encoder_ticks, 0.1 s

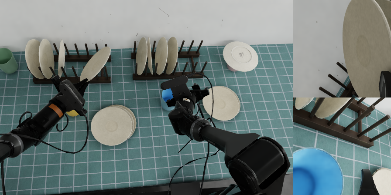R joints 30 95 -41 90 -42 -93, 381 -253 146, 74 -35 -58, 4 -83 55, 43. L joints -19 89 -35 24 -39 24, 383 105 202, 78 -57 -27, -60 -53 -60, 3. Camera -1 -6 910, 42 -11 -90, -7 -99 9
2390,3130,1578,3068,1571,989,43,1826,3061,1649,2317,1607,2323,3

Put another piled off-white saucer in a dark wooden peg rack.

2377,3102,1660,3036,1555,923,43,1827,3076,1589,2273,1663,2211,0
